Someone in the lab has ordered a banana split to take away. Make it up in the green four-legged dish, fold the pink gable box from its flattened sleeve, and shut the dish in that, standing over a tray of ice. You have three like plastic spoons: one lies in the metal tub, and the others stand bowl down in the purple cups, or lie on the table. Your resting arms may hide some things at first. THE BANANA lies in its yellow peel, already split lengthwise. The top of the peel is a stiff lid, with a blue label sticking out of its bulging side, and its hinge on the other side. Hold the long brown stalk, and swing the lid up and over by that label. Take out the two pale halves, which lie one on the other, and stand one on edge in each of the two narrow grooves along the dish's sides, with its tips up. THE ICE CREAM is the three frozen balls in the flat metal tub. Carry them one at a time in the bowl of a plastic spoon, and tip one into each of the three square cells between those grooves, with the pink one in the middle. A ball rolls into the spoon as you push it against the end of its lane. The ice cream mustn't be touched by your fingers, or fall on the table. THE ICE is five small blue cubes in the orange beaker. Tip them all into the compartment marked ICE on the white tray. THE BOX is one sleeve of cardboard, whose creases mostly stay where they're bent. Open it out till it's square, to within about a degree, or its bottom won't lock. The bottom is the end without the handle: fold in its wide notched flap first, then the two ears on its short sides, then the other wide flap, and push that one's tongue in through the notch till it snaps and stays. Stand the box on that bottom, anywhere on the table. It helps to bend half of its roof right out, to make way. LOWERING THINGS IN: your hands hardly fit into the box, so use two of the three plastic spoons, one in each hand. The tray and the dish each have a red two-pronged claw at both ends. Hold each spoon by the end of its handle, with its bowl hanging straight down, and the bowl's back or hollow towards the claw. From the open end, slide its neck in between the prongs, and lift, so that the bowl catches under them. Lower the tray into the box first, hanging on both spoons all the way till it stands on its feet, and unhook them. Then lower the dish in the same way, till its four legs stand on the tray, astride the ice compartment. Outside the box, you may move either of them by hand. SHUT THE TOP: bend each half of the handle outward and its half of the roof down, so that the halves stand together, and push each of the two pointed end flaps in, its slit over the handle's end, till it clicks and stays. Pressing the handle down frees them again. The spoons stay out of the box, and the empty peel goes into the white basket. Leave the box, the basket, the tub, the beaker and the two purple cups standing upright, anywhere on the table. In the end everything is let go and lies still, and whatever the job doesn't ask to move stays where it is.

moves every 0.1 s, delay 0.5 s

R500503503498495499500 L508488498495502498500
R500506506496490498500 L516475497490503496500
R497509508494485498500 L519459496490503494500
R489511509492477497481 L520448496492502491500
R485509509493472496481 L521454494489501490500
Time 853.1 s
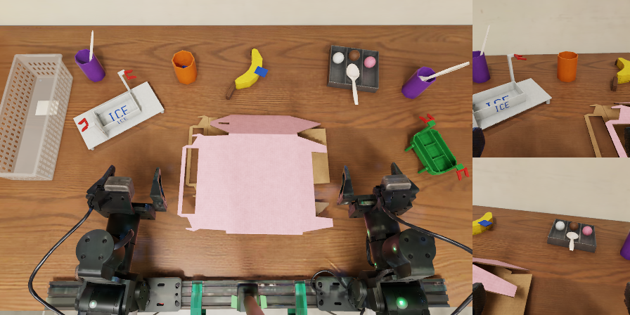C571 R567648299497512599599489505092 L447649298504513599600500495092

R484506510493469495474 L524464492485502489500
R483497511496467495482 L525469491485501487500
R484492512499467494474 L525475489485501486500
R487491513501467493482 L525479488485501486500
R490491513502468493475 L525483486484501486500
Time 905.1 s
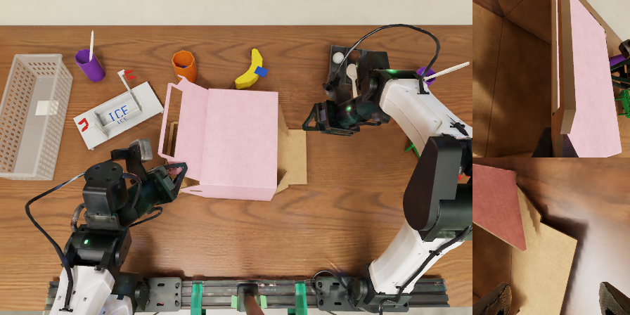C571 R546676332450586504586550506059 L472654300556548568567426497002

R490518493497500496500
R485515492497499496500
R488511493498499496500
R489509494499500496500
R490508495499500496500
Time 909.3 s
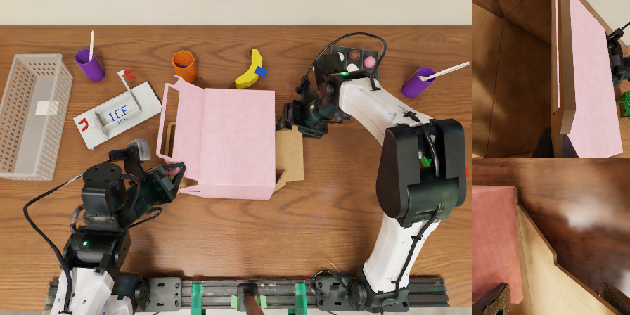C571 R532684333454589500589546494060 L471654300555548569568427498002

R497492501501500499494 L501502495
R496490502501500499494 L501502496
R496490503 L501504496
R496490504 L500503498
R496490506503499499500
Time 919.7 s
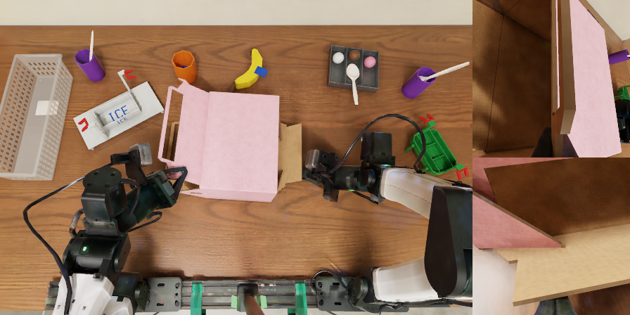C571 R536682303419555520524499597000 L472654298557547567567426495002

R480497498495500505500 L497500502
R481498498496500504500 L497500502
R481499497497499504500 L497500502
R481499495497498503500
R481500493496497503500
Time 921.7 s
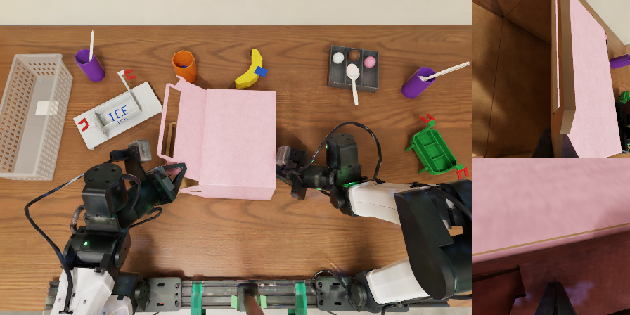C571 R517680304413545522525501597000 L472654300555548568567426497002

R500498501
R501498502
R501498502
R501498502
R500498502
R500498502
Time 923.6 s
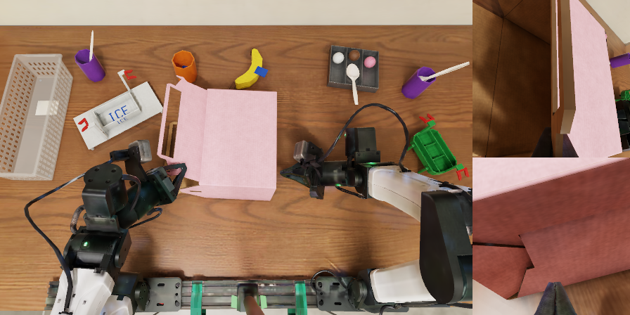C571 R527676303413547513523514596000 L472654300556548568567426497002

R536502515507498493500
R527505513508498493500
R524506510507498493500
R523508507503498493500
R525508508502499492500
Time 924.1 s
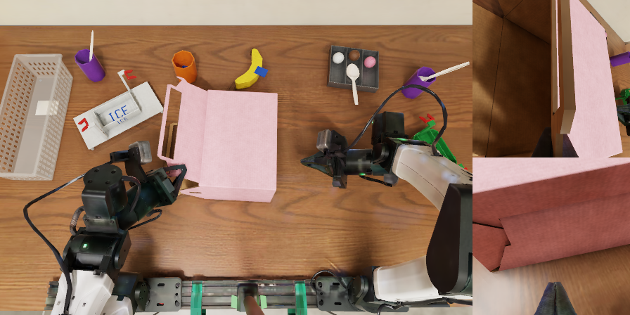C571 R539670307414549515522509597000 L472654299556548568567426497002

R523510507503499492500
R521510506502499492500
R520511505501500493500
R520511505501500493500
R520511504500500493500
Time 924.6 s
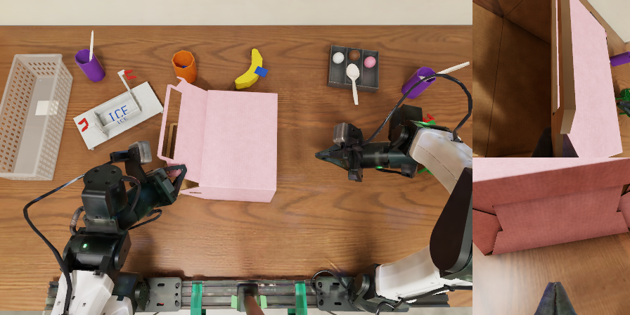C571 R547667311414549515520505598000 L472654299556548568567426497002

R519512503500500493500
R516513503500500493500
R514513502499500494500
R512513501499500494500
R512513501499500494500
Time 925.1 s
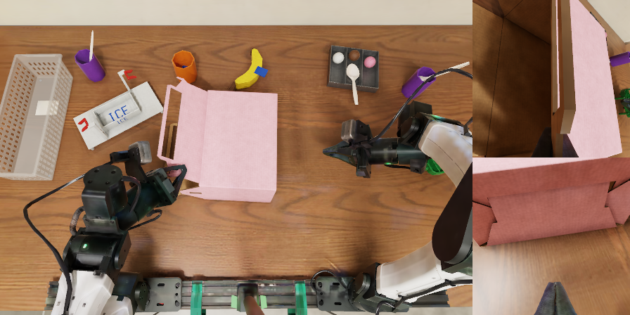C571 R551665312415550516519503598000 L472654299556548568567426497002

R512513501499500494500
R512513501498500495500
R510510501499500496500
R506507500499500497500
R503503500
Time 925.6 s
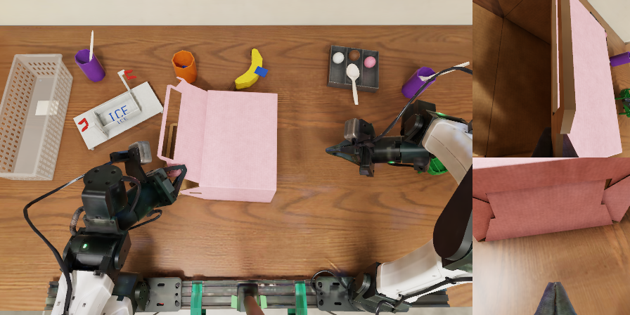C571 R552665312415551516519501598000 L472654299556548568567426497002

hold
hold
hold
hold
hold
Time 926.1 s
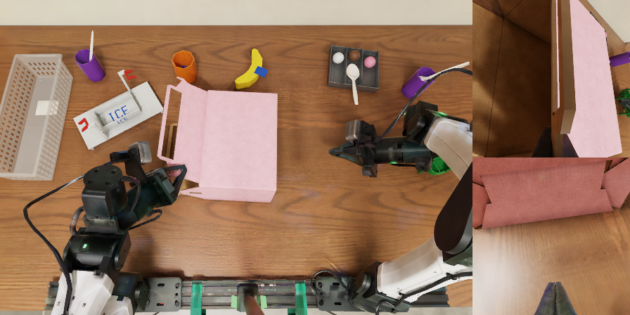C571 R555668313418555515519502598000 L472654299556548568567426497002

L502487500501502507498
L503475500501504515498
L503467502504511518498
L502467506507516517498
L503468508510521515498
L505465508511524514498
L507463507513527513498
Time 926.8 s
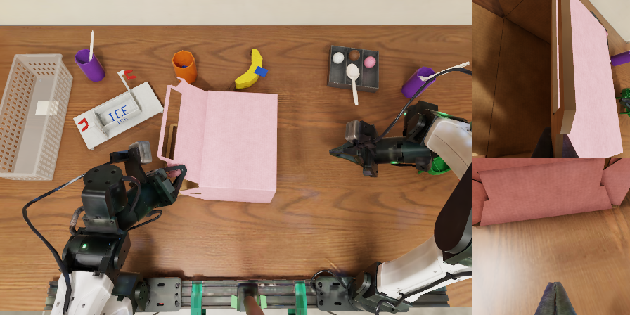C571 R555669313418555515519502598000 L472653298555550567569428497002

L508461509516528512498
L508462510517528512498
L508461510519528511498
L508462511520528511498
L508464511520527510498
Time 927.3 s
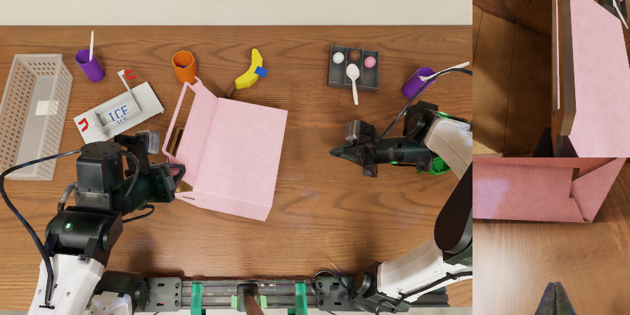C571 R555669313418555515519502598000 L473647297555565553581443486002

L508466511520527510498
L509468510521527510498
L510470510521527510498
L511471509521527509498
L513474509521528508498
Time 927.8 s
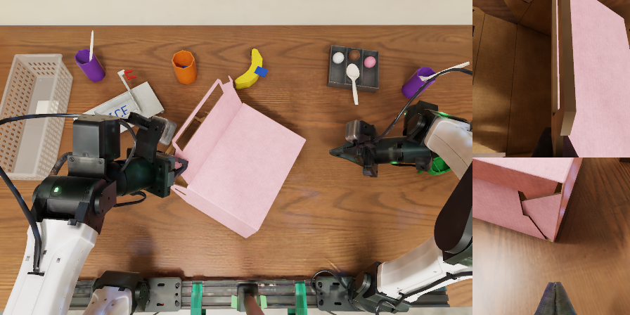C571 R555669313418555515519502598000 L475641298560570539579456457002

L513477509520528507498
L514479509520528506498
L514481508519529505498
L515483508518529504498
L515485510517530503498
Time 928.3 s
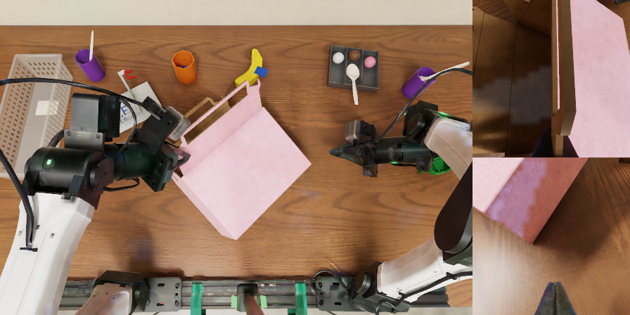C571 R555669313418555515519502598000 L476636299561573531567474431002

L516486510516529502498
L515487509515527501498
L514488507514524500498
L513489507513522500498
L512490508512521500498
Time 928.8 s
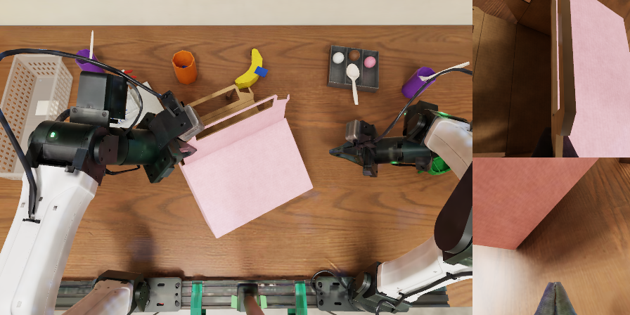C571 R555669313418555515519502598000 L480633302564573523544490411002

L511491507510516500498
L509492507510514500498
L509491506509512500498
L507491507508510499498
L506491506507507499498
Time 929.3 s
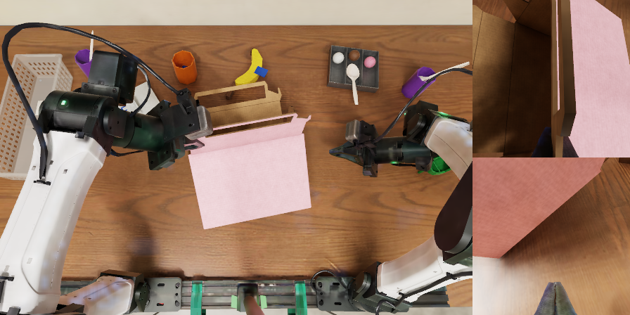C571 R555669313418555515519502598000 L484632304569572511516499401002

L505490505506505499498
L504490505505504499498
L504490505505504499498
L504490505505503499498
L504491505504502499498
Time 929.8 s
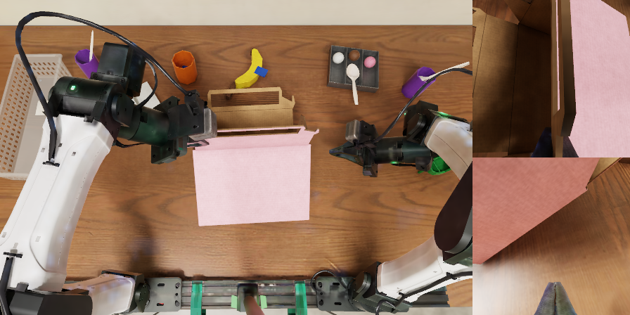C571 R555669313418555515519502598000 L485632305569572506505504400002

L503492503503502499498
L502494502
L502496501
L501498500
L501498500
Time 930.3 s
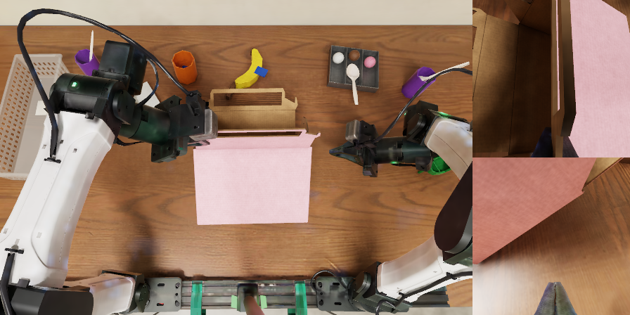C571 R555669313418555515519502598000 L486631305569572506502506400002

hold
hold
hold
hold
hold
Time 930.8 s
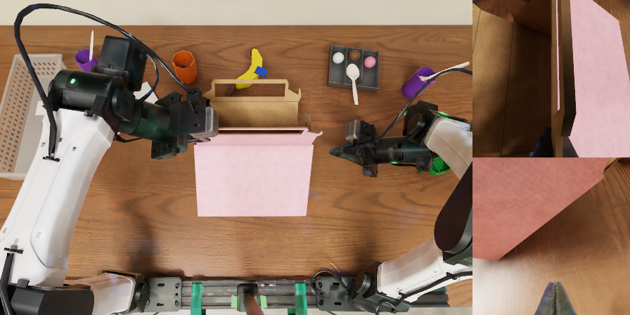C571 R555669313418555515519502598000 L486630306569572506501508400002

hold
hold
hold
hold
hold
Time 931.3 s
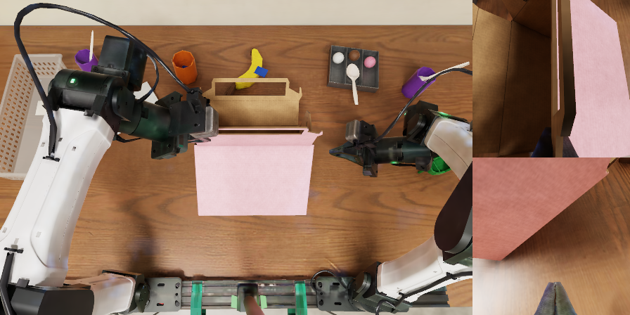C571 R555669313418555515519502598000 L486630305570572506501508400002

L500499506
L500497511
L500497510
L499499509
L499500508
L499501510
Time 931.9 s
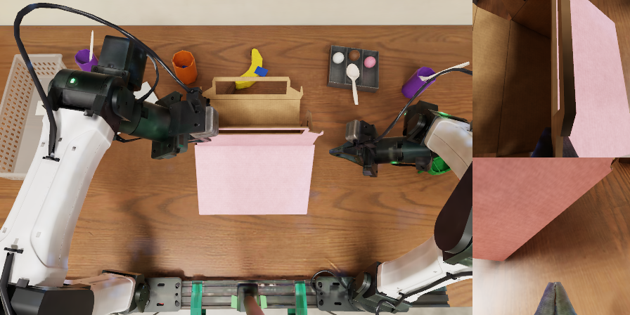C571 R555669313418555515519502598000 L487630306570571506501507400002

L499502508
L498503505
L498504503
L498505502
L498507502
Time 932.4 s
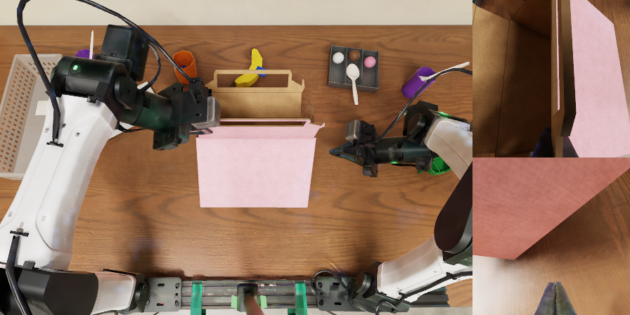C571 R555669313418555515519502598000 L487629309570571505500507400002

L498507502
L498507501
L497508500
L497508500
L497507499
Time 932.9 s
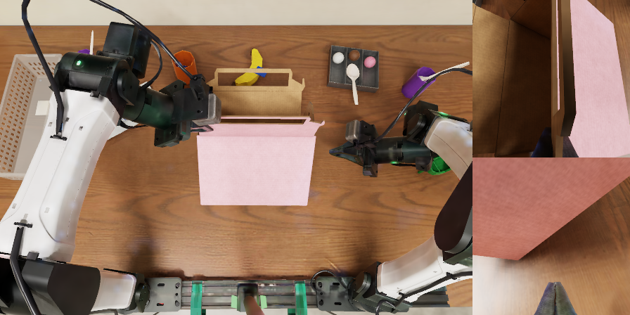C571 R555669313418555515519502598000 L487630311570571505500507400002

L497507498
L498507497
L499507496
L499507497497499501498
L499506498497499501498
